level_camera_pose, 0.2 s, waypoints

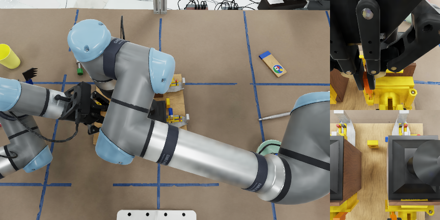R -123 620 252, 4 100 0, 6 0 -100, 10. L -156 664 219, 71 70 4, 7 -1 -100, 32. Camera 796, 1 94 35, 100 -1 0
R469655313504600500506500400010 L461666305571570504507499400032

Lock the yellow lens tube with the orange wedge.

R469656313504600500506500400000 L461666305571570504507499400000
